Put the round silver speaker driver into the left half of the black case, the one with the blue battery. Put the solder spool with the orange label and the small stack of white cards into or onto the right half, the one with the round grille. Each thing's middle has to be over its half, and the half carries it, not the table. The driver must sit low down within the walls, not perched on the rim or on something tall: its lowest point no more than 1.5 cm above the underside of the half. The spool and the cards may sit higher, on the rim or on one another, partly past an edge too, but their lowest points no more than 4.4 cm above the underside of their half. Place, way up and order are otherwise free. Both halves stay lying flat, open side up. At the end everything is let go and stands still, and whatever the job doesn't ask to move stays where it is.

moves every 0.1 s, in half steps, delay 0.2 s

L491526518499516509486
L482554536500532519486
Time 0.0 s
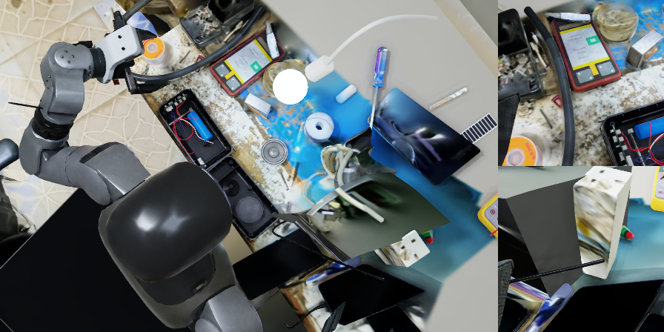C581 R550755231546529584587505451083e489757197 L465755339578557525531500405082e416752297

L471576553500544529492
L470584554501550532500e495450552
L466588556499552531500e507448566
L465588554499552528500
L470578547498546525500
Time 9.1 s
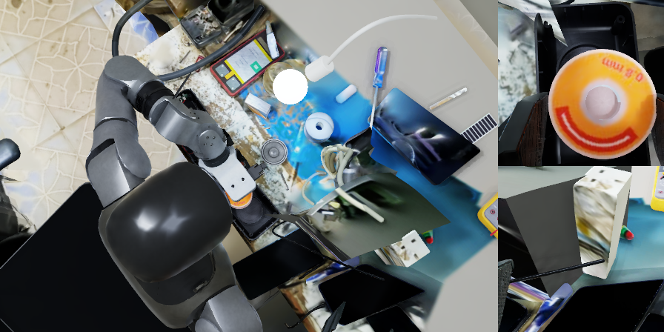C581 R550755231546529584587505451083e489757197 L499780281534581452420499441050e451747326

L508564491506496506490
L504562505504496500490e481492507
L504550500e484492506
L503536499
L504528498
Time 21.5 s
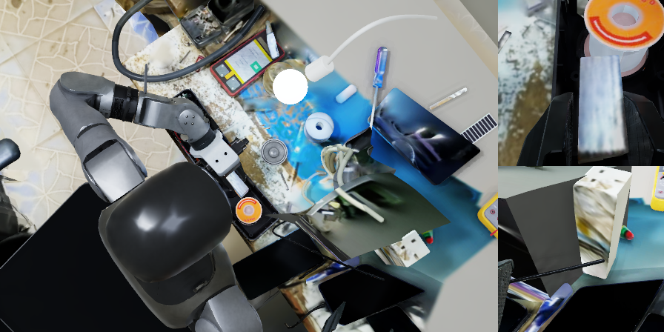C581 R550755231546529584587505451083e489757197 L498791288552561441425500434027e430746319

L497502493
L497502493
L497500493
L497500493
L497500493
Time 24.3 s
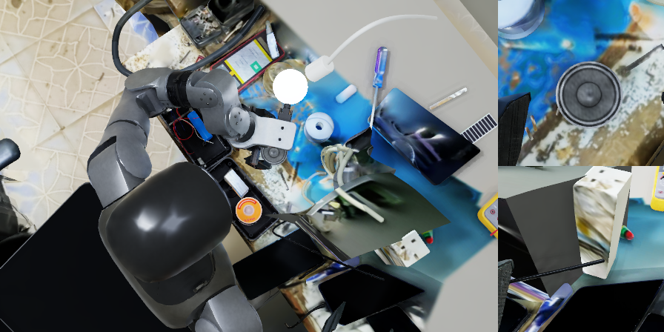C581 R550755231546529584587505451083e489757197 L515783304550586489478500402071e459752323

hold
hold
hold
hold
hold
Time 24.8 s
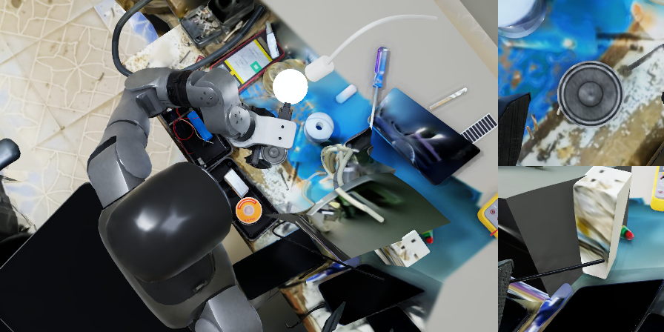C581 R550755231546529584587505451083e489757197 L515783305550586489479499402071e459752323

L503526499
L503552499
L503564507506498499500
L506560509507498497500
L505546503e480490509
L503534502e486488510
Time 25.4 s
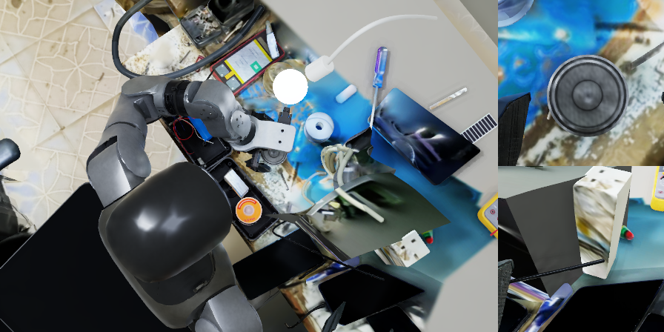C581 R550755231546529584587505451083e489757197 L515791304549586488479497402071e456755321

L500520500
L502508497
L499502502503500499460
L499502502503500499460
L499500502501500498460
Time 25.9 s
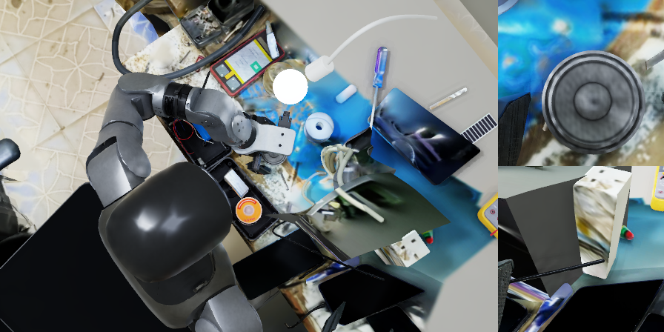C581 R550755231546529584587505451083e489757197 L516796304549586488480498402064e454753322

L498500499501502498460
L499500502501500498460
L498500499501500498460
L498470499
L497438501
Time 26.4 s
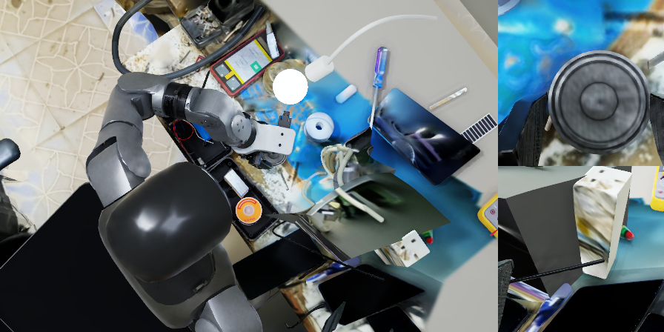C581 R550755231546529584587505451083e489757197 L516796304550586489480499402051e454753322

L489428495499508502490
L482436495497514501490
L471462498500530500490e477446532
L467476500500544500490e459428538
L466490502501554498490
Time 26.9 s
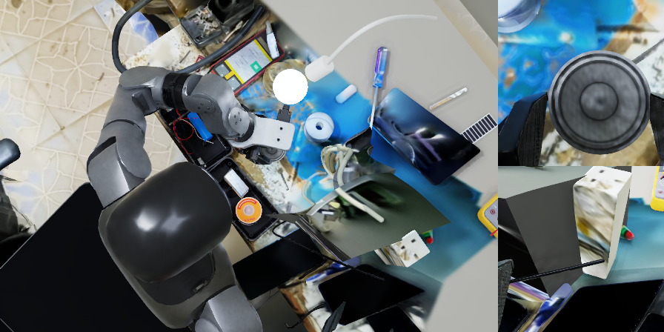C581 R550755231546529584587505451083e489757197 L514785305549586486475499403051e455749324

L466498494498560496490
L461502498500560496490
L461500498500562496490
L461500498500562496490
L459502504501560498490
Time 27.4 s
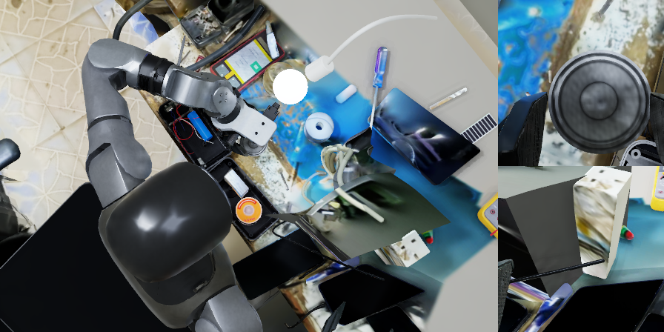C581 R550755231546529584587505451083e489757197 L504784306540586468441498420051e446735330

L457502508502560497490
L452504507501560498490
L451504509501560498490
L451504509503558499490
L449504512503558499490
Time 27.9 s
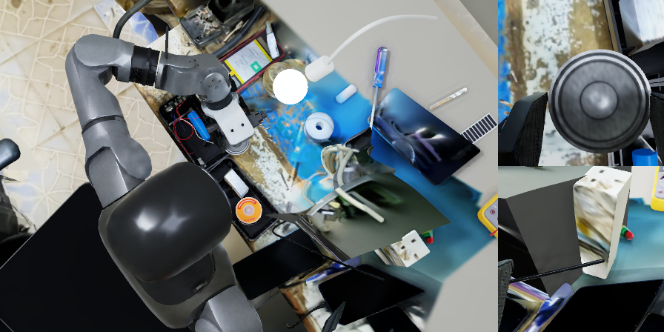C581 R550755231546529584587505451083e489757197 L496783307523585453411499454051e441730329

L447504511502558501490
L449504512502556501490
L450502511500556500490
L467502507500538500490
L483500504500518500490
